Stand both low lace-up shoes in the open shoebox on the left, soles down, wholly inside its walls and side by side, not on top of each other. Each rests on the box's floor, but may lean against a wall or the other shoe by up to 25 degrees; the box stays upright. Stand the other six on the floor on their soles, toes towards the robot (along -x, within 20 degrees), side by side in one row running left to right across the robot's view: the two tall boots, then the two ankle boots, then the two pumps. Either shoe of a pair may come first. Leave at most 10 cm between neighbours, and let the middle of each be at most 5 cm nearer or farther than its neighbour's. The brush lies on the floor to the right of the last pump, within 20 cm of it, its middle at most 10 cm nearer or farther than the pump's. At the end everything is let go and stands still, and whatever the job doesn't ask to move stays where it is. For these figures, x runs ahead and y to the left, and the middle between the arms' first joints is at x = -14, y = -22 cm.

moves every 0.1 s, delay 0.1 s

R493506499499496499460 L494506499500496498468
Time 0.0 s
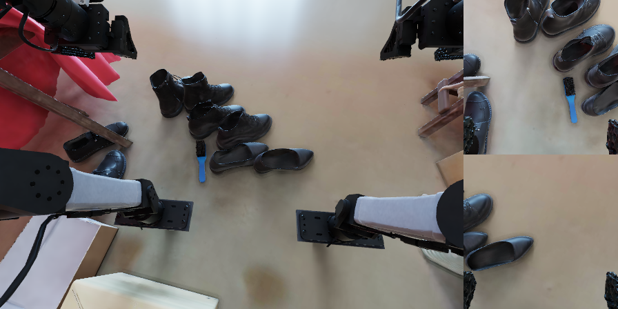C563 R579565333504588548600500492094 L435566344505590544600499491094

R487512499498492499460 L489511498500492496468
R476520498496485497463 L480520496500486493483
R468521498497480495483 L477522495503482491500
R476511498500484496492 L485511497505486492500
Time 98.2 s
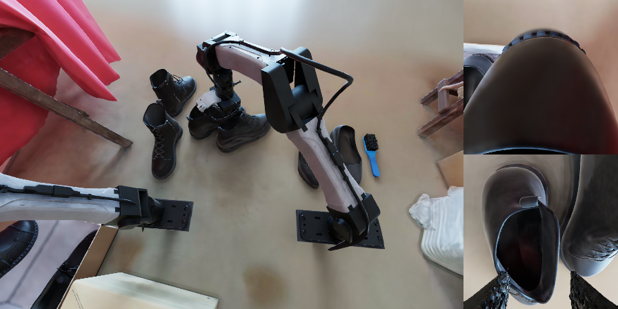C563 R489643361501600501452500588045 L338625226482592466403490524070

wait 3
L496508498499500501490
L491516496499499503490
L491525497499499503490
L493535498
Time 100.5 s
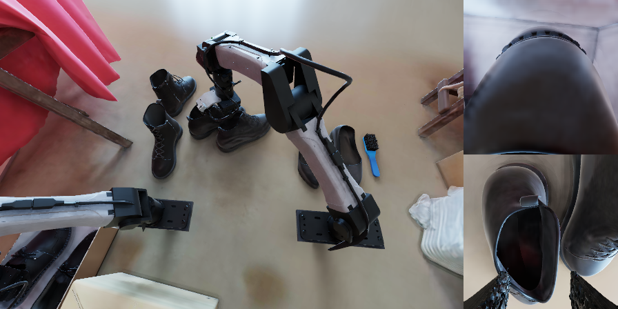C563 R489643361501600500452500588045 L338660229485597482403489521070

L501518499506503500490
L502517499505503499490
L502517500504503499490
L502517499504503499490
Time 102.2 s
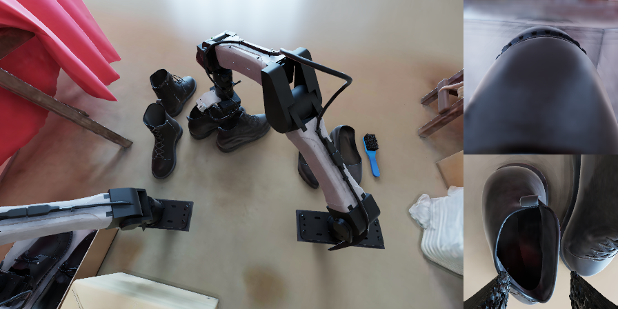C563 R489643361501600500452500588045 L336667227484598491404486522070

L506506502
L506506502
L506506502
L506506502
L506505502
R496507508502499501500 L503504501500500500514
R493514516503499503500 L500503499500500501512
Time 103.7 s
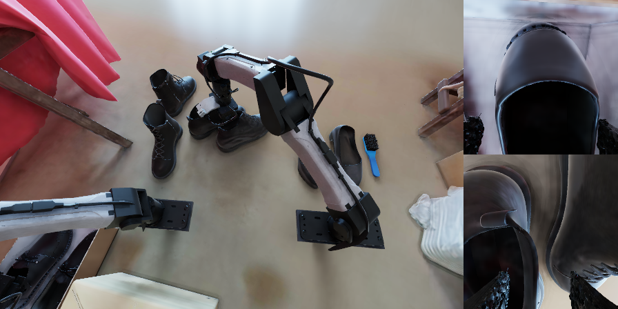C563 R486654365499600503452497587045 L338657228483598491404485524082

R503518500 L507438505
R504518499 L504437504
R504516499 L499446502499499503500
R504515498498499499500 L495454501498499504500
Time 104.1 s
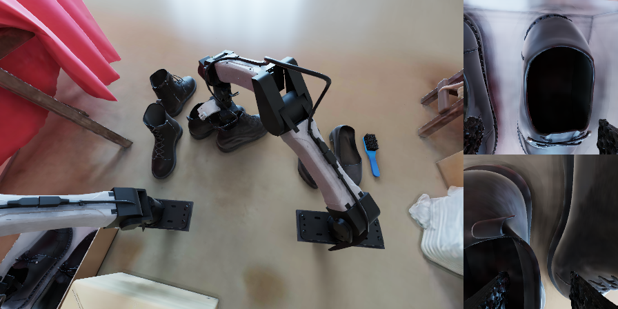C563 R486658365499600503452497587045 L341647229486599493404489524082

R505515497 L495463501498499505500
R505513498 L495468501498499505500
R504508499 L494468499498498505500
R504507499 L493468500498498506500
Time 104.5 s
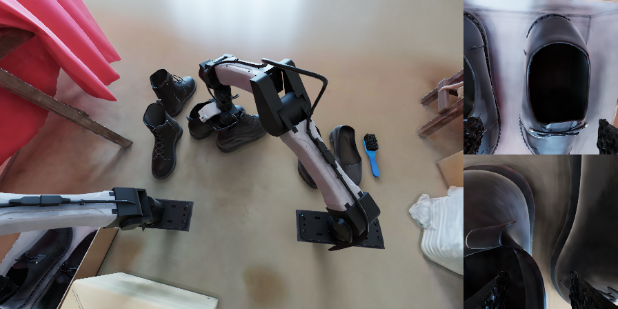C563 R486660364500600502452498587045 L342644229487599493403489524082

R504507499 L493469498498498506500
R504507498 L493475498498498505500
R504507498 L495486499499498503500
R504506498499499500460 L498497500
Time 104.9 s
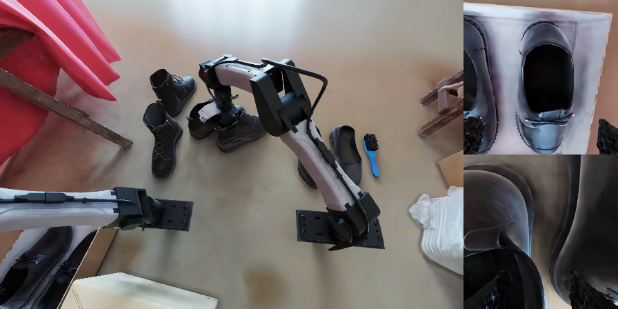C563 R487661364500600502451498587045 L340636229483598491404485523082

R503503500499499500460 L501503502
R501501500499500500476 L501503501
R499502504501499500489 L500503501
R499502505502499500490 L500503501
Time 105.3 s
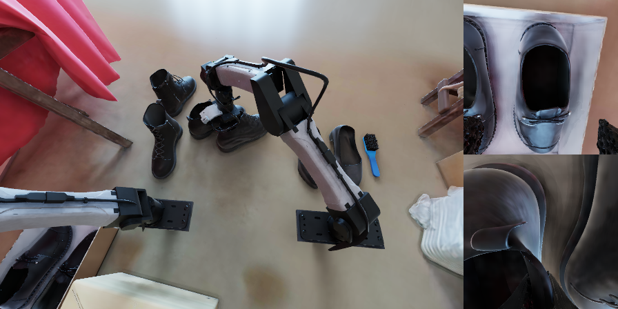C563 R488661362501600498451502587010 L340636229483598491404485522082

R498503507503499501491 L500503501
R498504508503499501492 L500503501
R498496507503499501492 L500503501
R499489507503499501492 L500503501
R499485506504499501492 L500503500
R499482506504499501492 L500503500
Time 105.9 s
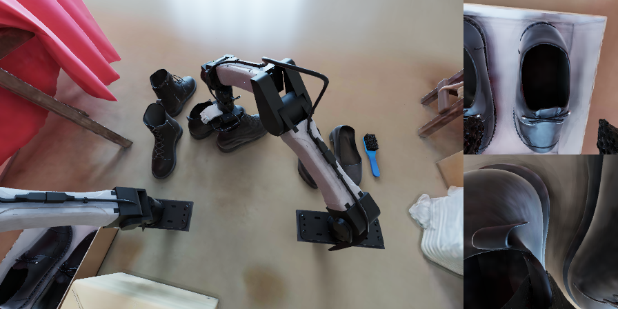C563 R488661362501600497451503587008 L340636229483598491404485522082

R499478507504499501492 L500503500
R499476507505499501492 L500503500
R499474507505499502493 L500503500
R499472508506499502493 L500503500
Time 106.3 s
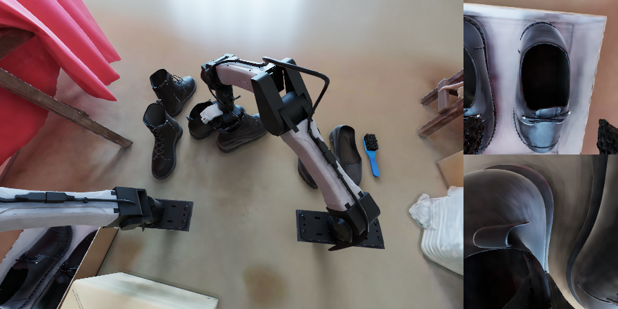C563 R489660361502600496451505587007 L340636229483598491404485522082

R499470508506499502493 L500502500
R499468508506499502494 L500502500
R498470510507499502494 L500502500
R498470510507499502494 L500502500
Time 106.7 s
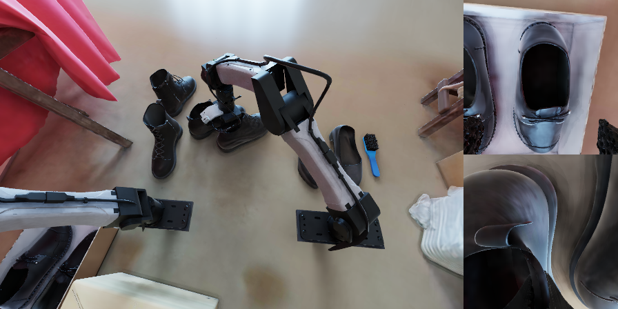C563 R489659360502600495451505587006 L340636229483598491404485522082

R497470511507499502494 L500502500
R497471511507499502494 L500502500
R497471511507499502494 L500502500
R497471511507499502494 L500502500
R497473511507500502495
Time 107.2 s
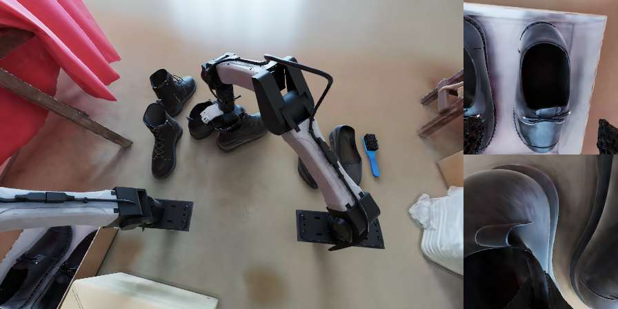C563 R489658360502600495451505587006 L340636229483598491404485522082

R497477509506500502495
R499484505504501500495
R502492501
R503500499
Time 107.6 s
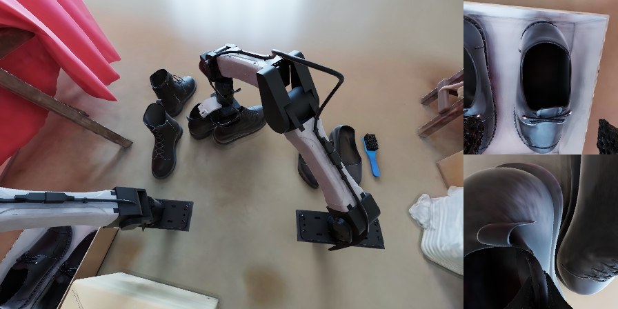C563 R488652363498600501450498587005 L340636229483598491404485522082

R503503497
R502503497
R502503497
R501503496
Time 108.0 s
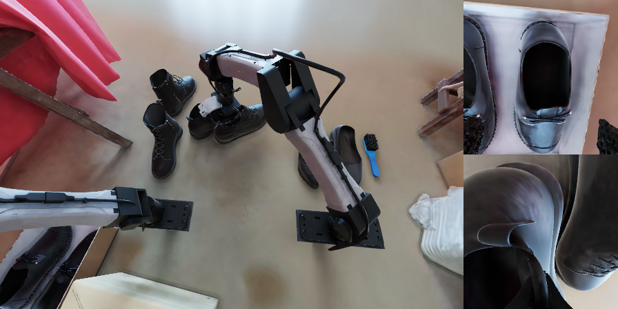C563 R488651363499600502450497587005 L340636229483598491404485522082

R501503497
R500503497
R500503498
R499502499
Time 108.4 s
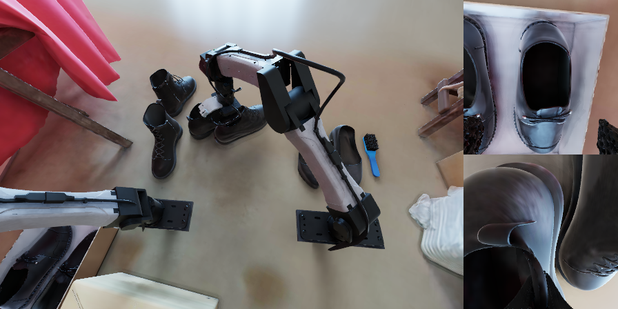C563 R488651363500600501451499587005 L340636229483598491404485522082

R500502500
R500502500
R500502500
R499502500
R499502500
R499502501
R500502501
R500503500
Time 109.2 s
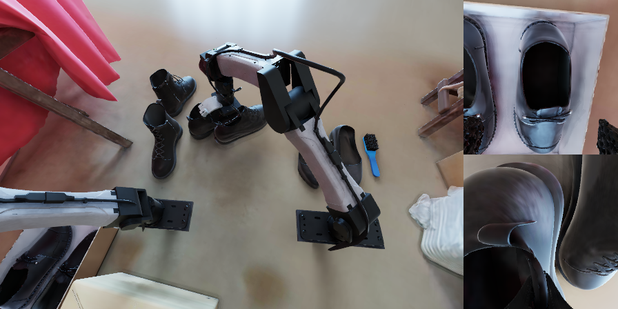C563 R488651363500600502451498587005 L340636229483598491404485522082

R501505498
R501505498
R503501497498503500495 L507498510499503500464
R505498496498507499495 L515497520499505499464
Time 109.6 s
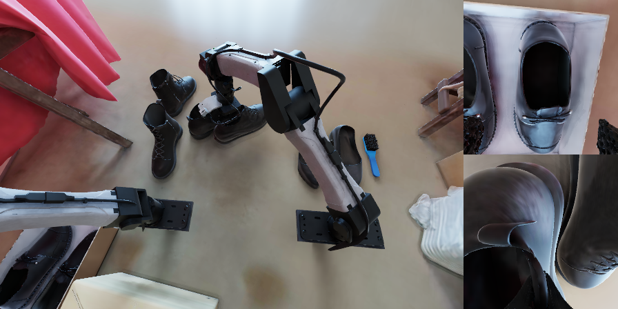C563 R488650363500600502451498587005 L340636229483598491404485522074

R507496494498512499495 L525496532499507498480
R508494493497515499495 L529489536499508500500
R510493493497516499495 L525480534497508503500
R512491492497517499495 L523479532497508504500
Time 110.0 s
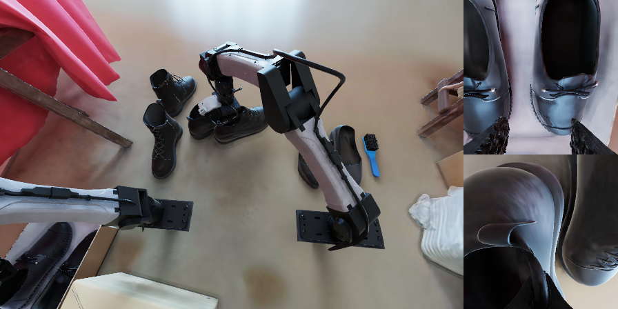C563 R489651363500600501460499592005 L348639240489599494405491528046

R513489492497519499495 L524483532497508503500
R514486492498519500495 L527487533497507502500
R511483494499515501495 L521490523497505502500
R510479495500515502495 L520489523498504502500
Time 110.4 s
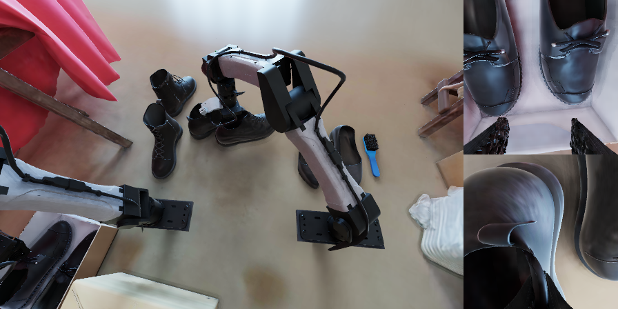C563 R492653360504600497475504597005 L356635251488599495408491538046

R507475498502516503495 L522489525498504502500
R507472499502518503495 L529489531498505501500
R504474501503515504495 L523490524498504501500
R504476500502515504495 L524490523498504501500
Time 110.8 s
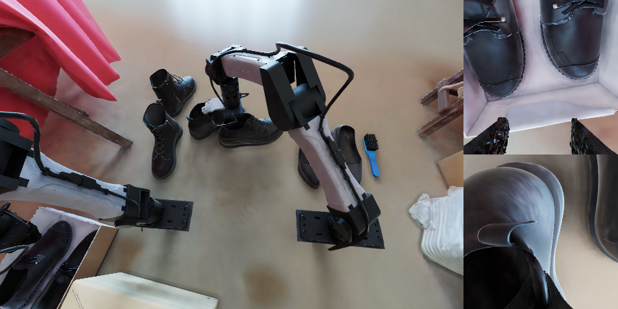C563 R494652359505600495489506599005 L361633261487599495411490545046

R506478498501516503495 L529492524498504499500
R507478497501518503495 L537493531499505498500
R505478498501514504495 L531493523499503498500
R506478497501515504495 L533494522499502497500
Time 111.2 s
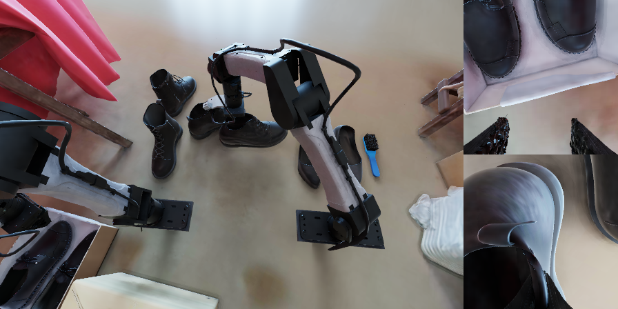C563 R496651358505600494503506600005 L366631270484599495415489552046

R505477498501516504495 L536496524499503496500
R506478496501518504495 L541496530499505496500
R504479497501514505495 L535496521498503496500
R505479496501515505495 L535496519498502496500
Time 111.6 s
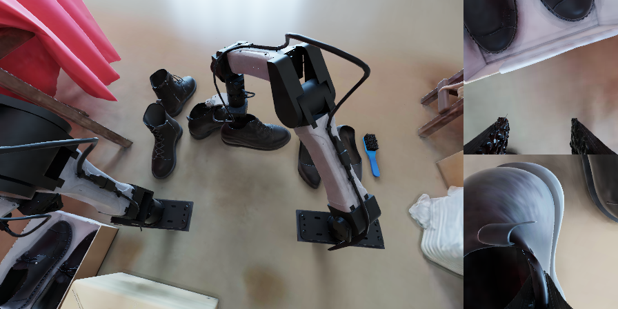C563 R499650358506600493516506598005 L372629281485599497419489558046

R504479497501516505495 L536497520498502496500
R505479496501518506495 L542497526498504496500
R502480497501514506495 L535497517498502496500
R503481496500515506495 L535497515498501496500
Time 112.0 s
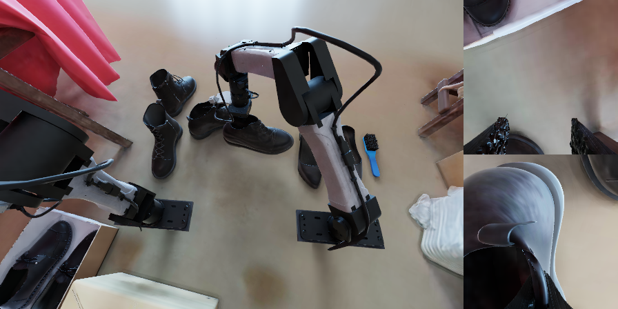C563 R502649357506600493530505595005 L379627291485599498424490564046

R502481496500516506495 L536498517497501496500
R504481494500518506495 L540497523497503496500
R503481494500514506495 L534498514497501496500
R503480495500515507495 L532498511497500496500
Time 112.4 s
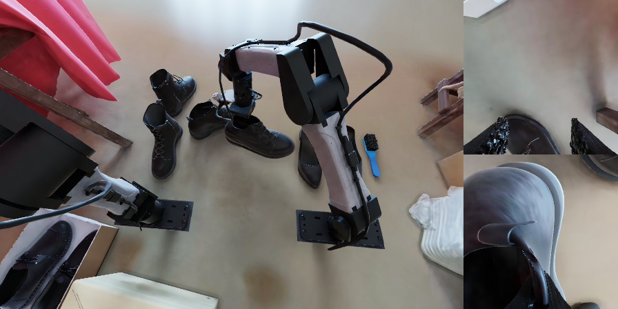C563 R504648356505600492543505590005 L387626302487599499429491570046

R503481496500516507495 L532497514497501497500
R504481494500518507495 L536495522497504497500
R502482495500514507495 L528495514498502498500
R502483494500515507495 L525494514498500498500
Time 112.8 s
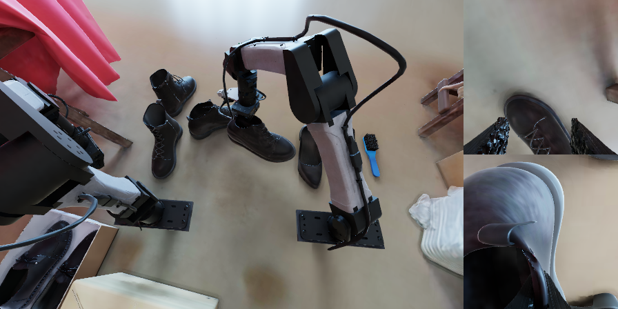C563 R507647356504600491555505583005 L395626310489599499434494575046

R502483495500516507495 L524493518498501498500
R504483493500518508495 L529493526497503498500
R502483494500514507495 L523495517497502498500
R502483495500515508495 L522497514496500497500
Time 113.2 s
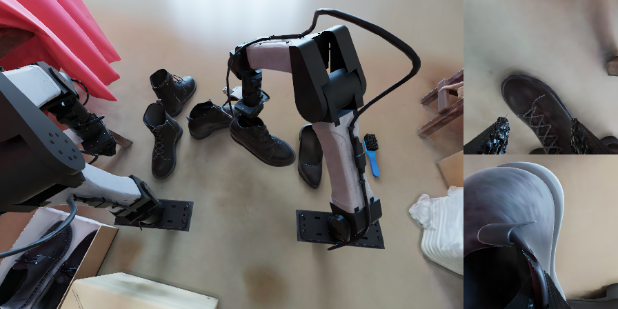C563 R510646355503600491566505575005 L403625320490599501439493579046

R502483496501516508495 L524497515496501497500
R504483493500518508495 L528496523496504497500
R502483494500514507495 L523496516497503497500
R502484495500515508495 L522497515497502497500
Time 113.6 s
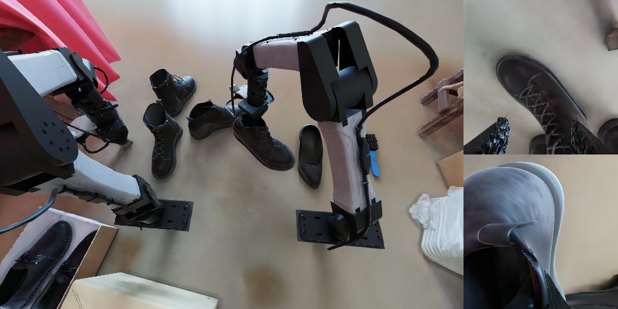C563 R513645355501600491576505565005 L409625330491600500444494583046

R502485495500515508495 L524498516496502496500
R505485493500518508495 L529498523496504496500
R503485494500514508495 L524498516496503496500
R503485495501515508495 L523499514496502496500
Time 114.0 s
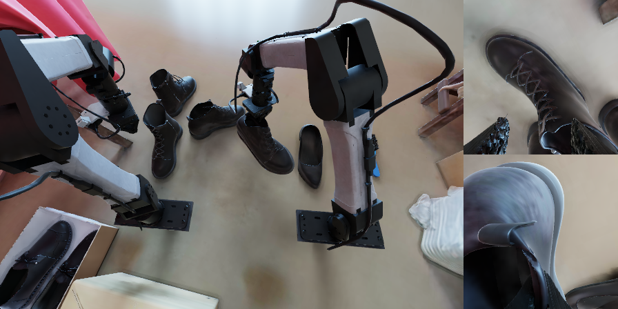C563 R516645354500600491584505554005 L416624339491600501450495586046

R503485496501515509495 L524500515496503495500
R505485495501517509495 L529500522495505495500
R502486495501514509495 L524500514496504495500
R502486496501515509495 L523501514495503495500
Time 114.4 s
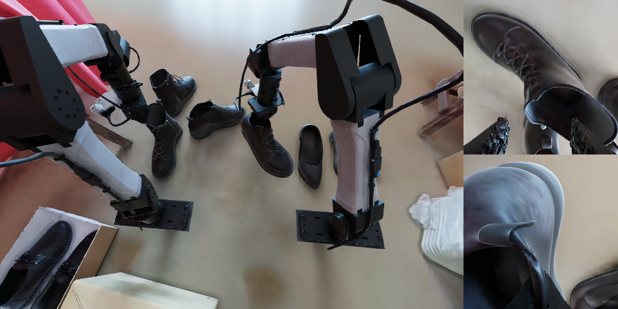C563 R520644353499600491591505542005 L422625349493600501455496589046

R503487496501515509495 L524502515494504495500
R505487495501517509495 L528503523494505495500
R503487496501514509495 L523502513495504496500
R503488496502515509495 L522503511494504496500
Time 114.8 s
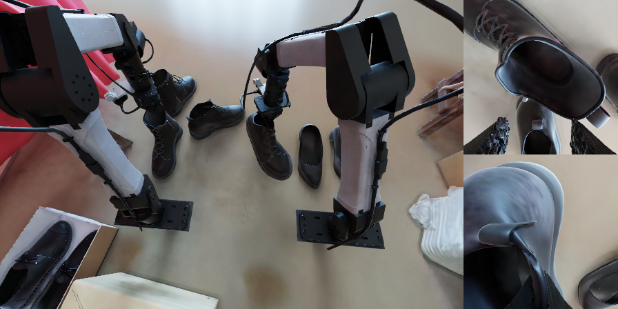C563 R525643353497600492596505528005 L429626360495600501461497592046

R504488497502515509495 L522504512493504496500
R507489496502517510495 L526506521493506495500
R504489497502514510495 L521506511493504495500
R505490498503514510495 L521507509493504495500
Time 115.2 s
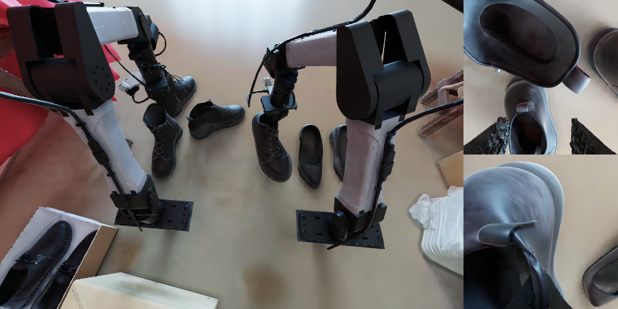C563 R530643352496600493599505515005 L435628370497600501466498594046

R506491498503515510495 L520508510492505495500
R509492498503517511495 L524511519492506495500
R504491499503513510495 L520509509492505496500
R506496505507513514495 L519510505491506496500
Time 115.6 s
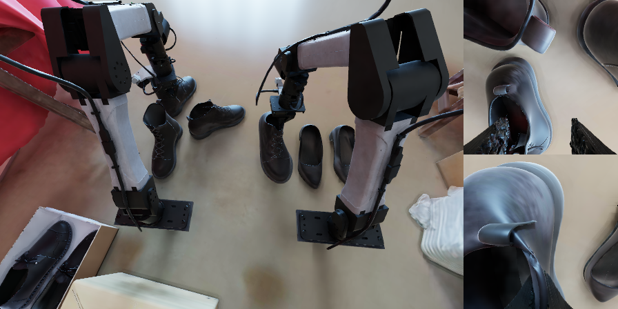C563 R536644352494600494600506500005 L441631380499600501471499596046

R506500510511513517495 L516509502490506496500
R506501511512512518495 L515508505491505496500
R503501509510509516495 L511507495491504497500
R495500508509504514495 L507503485491503497500
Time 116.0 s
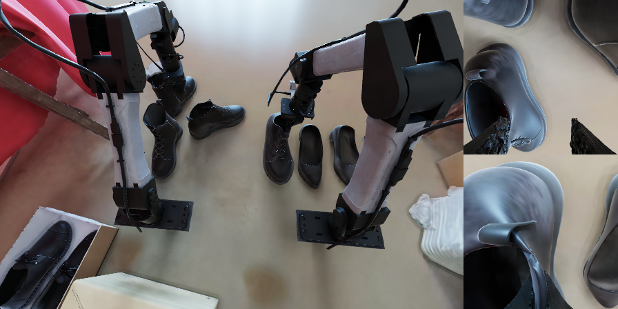C563 R543648351488599498598511487005 L445634387501600499474501597046

R490500505507501513495 L504500481492503498500
R490499502506500512495 L502499484493503498500
R491498502505500511495 L502499485493502498500
R492499501505499511495 L502499485494502498500
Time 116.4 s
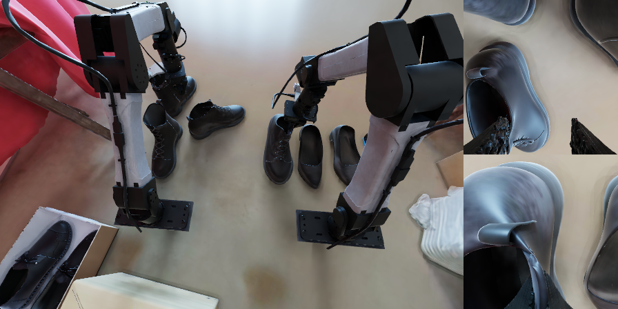C563 R545651352486599501598514484005 L446635386501600497475503597046

R491499500504499510495 L502499487495502498500
R491500499504498510495 L501499491496501499500
R491501498503498510495 L501500493
R491500499503498510495 L500500496
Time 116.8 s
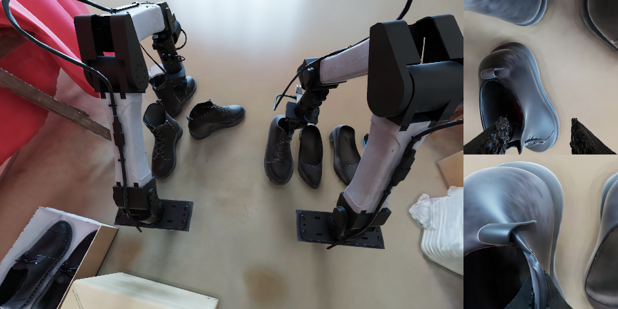C563 R546652351485599502597515483005 L447635384502600493477508597046

R490499500503498510495
R488498500503498510495
R487498500503498510495
R487498499503498510495
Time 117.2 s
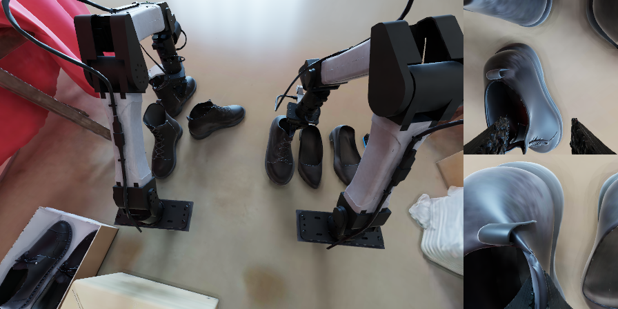C563 R547652351485599503597515484005 L447635383503600491477509597046

R487498499503498510495
R489497499502499509495
R490494502503499508495
R492493504503500506495
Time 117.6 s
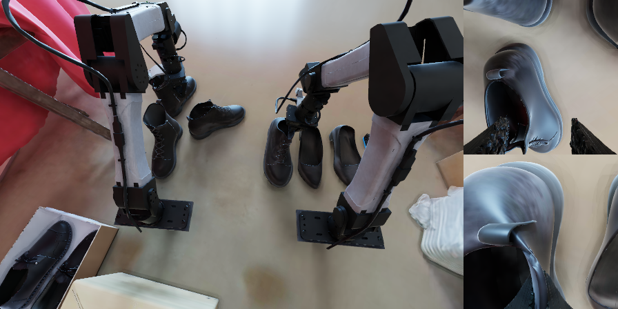C563 R545654350480598502597520485005 L447635383503600491477509597046

R494493504503500504495
R497494503
R499496501
hold
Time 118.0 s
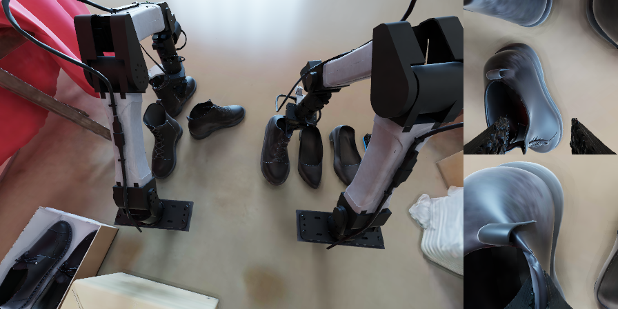C563 R544652351476597505596525486005 L447635383503600491477509597046

hold
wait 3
R500508503500500501495 L512501498500503500500
R499516506502499502495 L525502496500506500500
R499522504501499502495 L536509499502508499500
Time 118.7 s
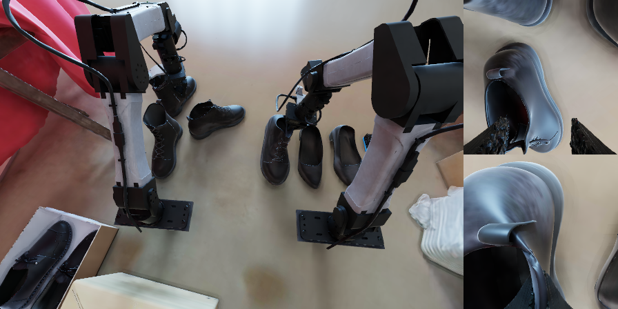C563 R544652351475597506596525486005 L448635383502600491478509597046

R499529500499499502495 L541516502504509499500
R499531497497499502495 L529526503504506499500
R499532495496499501495 L516533506504503499500
R499529493495499501495 L505536506504500499500
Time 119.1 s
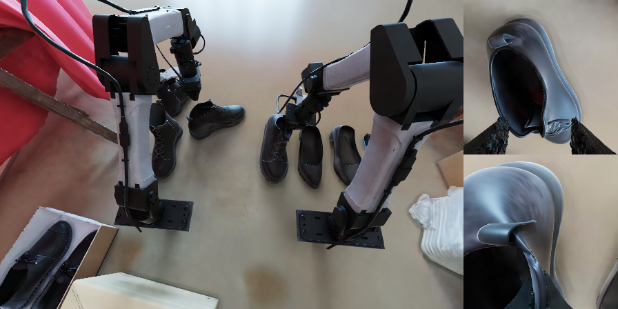C563 R544655353474596509595527487005 L460638381502600492489509599046

R499526493495499500495 L502539506503499499500
R499522494496499500495 L499538504503498500500
R499520494496499500495 L499537503502498500500
R499518493496499500529 L499532502
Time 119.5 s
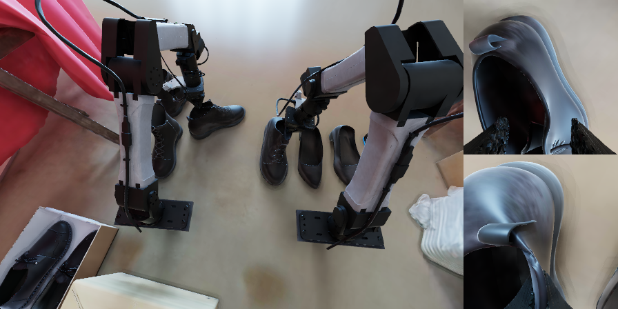C563 R544658353474596508595527487005 L461648380502600491490509599046

R499518493495499500529 L499528503
R500518492495500500520 L499523502502498499500
R502519493495500498500 L499520501501498500500
R507508493496500497500 L499515502
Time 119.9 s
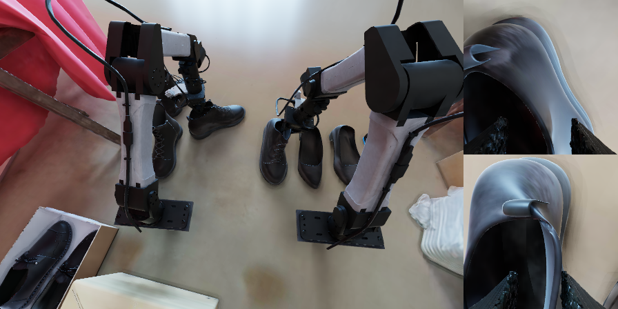C563 R543658352471595507595530487033 L461654379502600491490509599046

R510493494497500497500 L499512502
R513473497 L499510502
R515459497 L499508502
R513454500 L499508502
